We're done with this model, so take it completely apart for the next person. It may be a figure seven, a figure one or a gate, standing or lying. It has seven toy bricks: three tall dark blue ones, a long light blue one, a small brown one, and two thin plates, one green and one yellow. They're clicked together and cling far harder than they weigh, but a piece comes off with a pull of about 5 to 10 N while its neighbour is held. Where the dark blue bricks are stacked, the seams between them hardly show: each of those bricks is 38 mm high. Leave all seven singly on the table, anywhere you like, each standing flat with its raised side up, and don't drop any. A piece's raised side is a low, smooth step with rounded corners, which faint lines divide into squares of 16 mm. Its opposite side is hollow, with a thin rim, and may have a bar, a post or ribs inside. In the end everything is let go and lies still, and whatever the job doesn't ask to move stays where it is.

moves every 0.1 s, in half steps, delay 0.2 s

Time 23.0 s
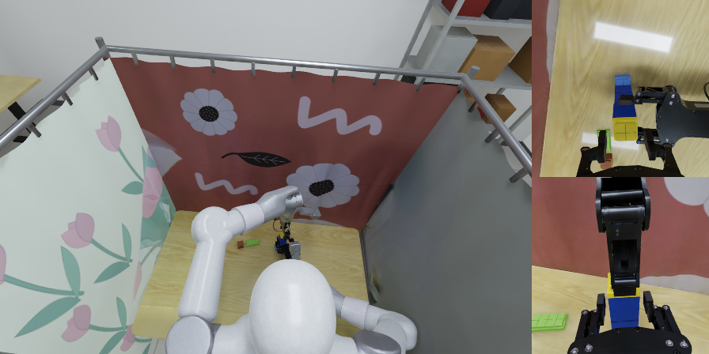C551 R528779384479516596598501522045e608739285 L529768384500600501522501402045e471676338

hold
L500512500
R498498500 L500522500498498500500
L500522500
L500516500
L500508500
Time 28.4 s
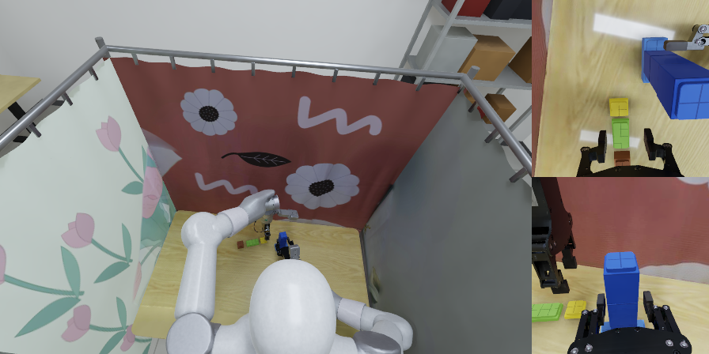C551 R528786384479516596598500521045e606741285 L510779390499600499523500403045e462683339

R496500500 L578462469
R496500500 L573486474
L553500479
L537502484
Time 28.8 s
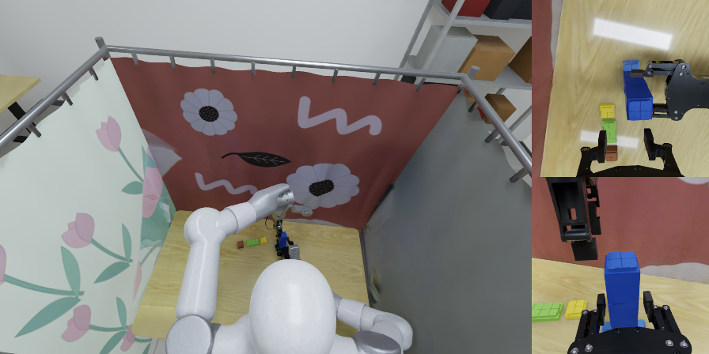C551 R528786384479516596598500522045e606741285 L522769386499600500523500403045e466677338

L518502493
L508500498
hold
hold
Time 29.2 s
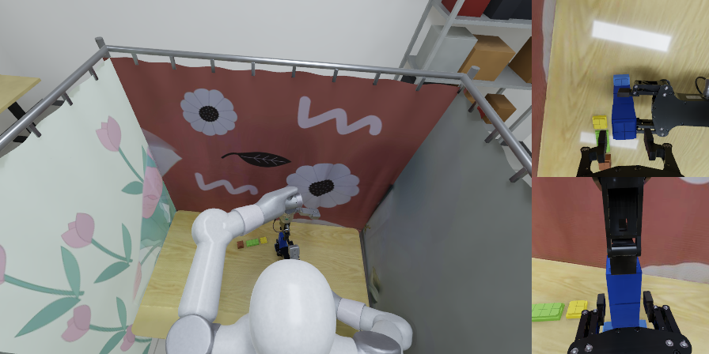C551 R528786384478516596598501522045e605741285 L529769384499600500522500403045e470679338

hold
L500520500500500498500
R500500500496500500500 L500540500
L500542496
R502496500 L500532498
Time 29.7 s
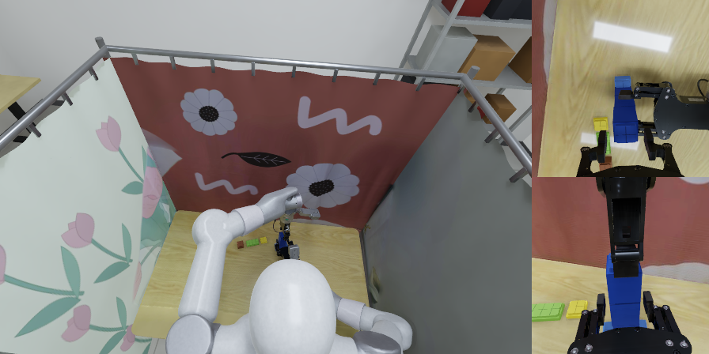C551 R527786384478516596598501522045e605741285 L529772384500600501522501403045e471680338

R504498502500500498474 L502516500500500500474
R502498502500500500474 L500506500500500500474
R500500500500500500483 L500500502500500500483
R500500500500500500490 L500500502500500500489
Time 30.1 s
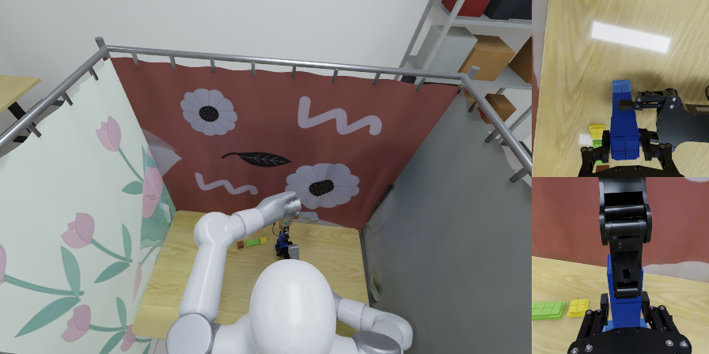C551 R527786384478517596598501522031e606741285 L529777383500600500523500403031e471684338

R500500500498500500490 L500500502500500500489
R500500500498500500490 L500500500500502500489
L498498500
L498494500
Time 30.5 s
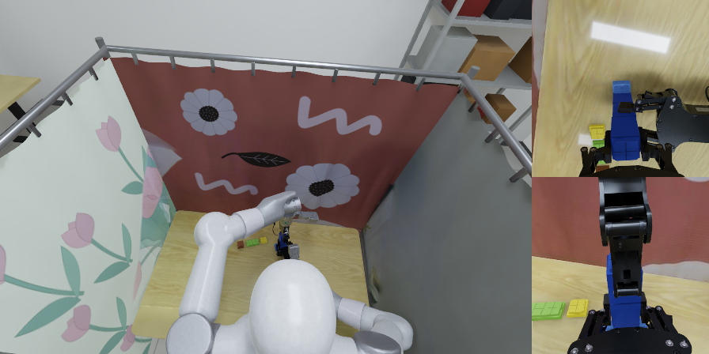C551 R527786384478517596598501522031e606740285 L529777384500600500523500403031e471684338

L500488500
L500484500
L500482500
R502504498 L500482500
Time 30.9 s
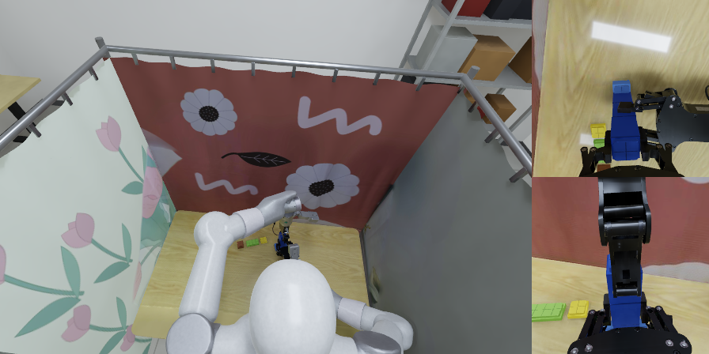C551 R527785384478517596598501522031e606740285 L529775384500600500522500402031e471683338

L500486500
L500490500e502480498
L500494498e502482498
L498496502
